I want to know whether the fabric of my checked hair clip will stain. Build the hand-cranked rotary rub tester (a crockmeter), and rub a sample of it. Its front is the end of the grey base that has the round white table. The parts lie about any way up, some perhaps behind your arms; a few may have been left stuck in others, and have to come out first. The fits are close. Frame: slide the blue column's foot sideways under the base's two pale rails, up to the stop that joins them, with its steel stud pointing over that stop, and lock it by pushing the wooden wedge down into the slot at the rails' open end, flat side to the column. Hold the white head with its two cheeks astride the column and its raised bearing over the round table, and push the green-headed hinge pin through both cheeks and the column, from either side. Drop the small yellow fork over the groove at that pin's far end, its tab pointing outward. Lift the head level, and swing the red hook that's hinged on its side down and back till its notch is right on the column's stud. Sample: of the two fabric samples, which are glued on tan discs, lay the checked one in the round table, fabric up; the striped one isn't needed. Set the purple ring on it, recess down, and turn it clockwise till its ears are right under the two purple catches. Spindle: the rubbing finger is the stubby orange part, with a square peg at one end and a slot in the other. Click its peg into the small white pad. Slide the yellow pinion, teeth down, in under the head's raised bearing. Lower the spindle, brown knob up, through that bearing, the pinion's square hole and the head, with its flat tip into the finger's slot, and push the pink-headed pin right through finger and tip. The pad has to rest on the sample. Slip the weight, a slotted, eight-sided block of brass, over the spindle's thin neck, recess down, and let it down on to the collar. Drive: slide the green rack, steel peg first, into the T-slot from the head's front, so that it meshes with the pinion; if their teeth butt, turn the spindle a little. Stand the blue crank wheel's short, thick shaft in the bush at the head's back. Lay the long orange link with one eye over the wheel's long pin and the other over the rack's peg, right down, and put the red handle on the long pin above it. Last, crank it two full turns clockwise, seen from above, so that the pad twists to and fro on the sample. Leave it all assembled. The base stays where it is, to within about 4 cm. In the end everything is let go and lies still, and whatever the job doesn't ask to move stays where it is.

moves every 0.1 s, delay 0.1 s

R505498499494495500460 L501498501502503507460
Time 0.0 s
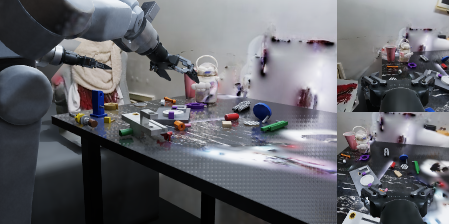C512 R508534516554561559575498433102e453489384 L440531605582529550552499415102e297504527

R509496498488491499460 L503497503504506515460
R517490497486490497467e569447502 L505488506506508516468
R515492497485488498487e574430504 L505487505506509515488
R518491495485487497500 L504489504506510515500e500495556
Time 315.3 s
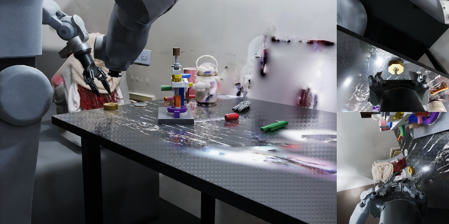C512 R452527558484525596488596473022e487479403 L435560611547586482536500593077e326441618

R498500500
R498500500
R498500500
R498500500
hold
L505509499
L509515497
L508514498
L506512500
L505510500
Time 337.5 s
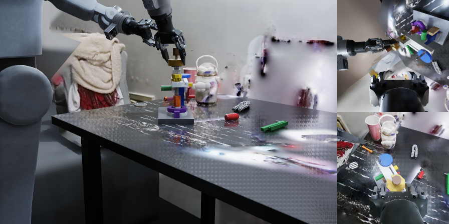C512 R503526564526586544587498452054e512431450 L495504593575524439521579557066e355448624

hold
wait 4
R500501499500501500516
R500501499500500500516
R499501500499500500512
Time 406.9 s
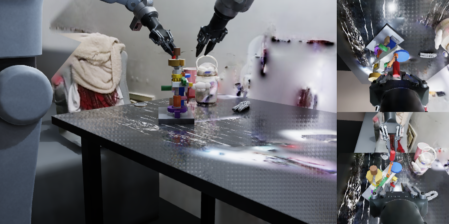C512 R522518566467573560583492556033e511453439 L503520593551569448570502571022e377438622

L500507501
L500508501
L500508501
L500508501
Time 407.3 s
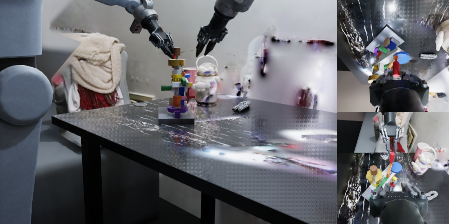C512 R522518566467573560583492556033e511453439 L503522593551569448570502571022e378439622

L500509501
L500508501
L500505501
L500503501
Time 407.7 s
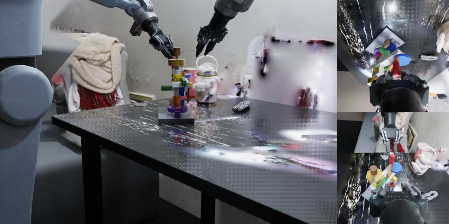C512 R522518566467573560583492556033e511453439 L503524593551569448570502571022e378440621

L500502501
L500502501
hold
L500503501
L500503500
L500504500
L500500500
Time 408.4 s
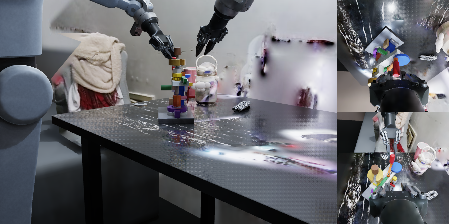C512 R522518566467573560583492556033e510453439 L503525593551569449570501572022e379441621

hold
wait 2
R499515502498504504466 L500499499
R497530504497507508466 L500499498501500501490
R496533503496507509477 L500498497
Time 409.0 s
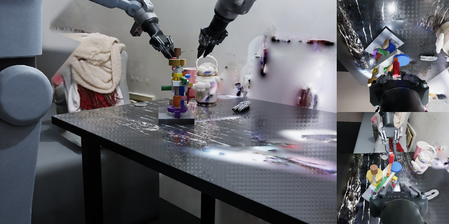C512 R521523567466572560586497552003e510456440 L503525593551570449570502572022e379440621

R497533503496508509500 L500498497
R498534505496509509500 L500499498
R496532504496507509500
R496532504495507509500
